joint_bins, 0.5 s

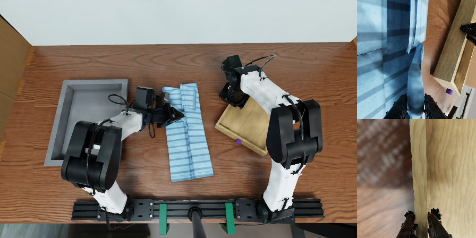R joints 15 124 91 -53 7 47, 421 -167 40, 11 -10 -99, -55 -83 2, 8. L joints -12 109 52 -2 49 -37, 351 47 57, 18 -81 -56, 10 -55 83, 12. Camera 64 35 799, 35 3 -94, 1 -100 -3

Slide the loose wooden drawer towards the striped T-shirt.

132 131 123 135 129 132 0 127 127 128 128 127 127 0
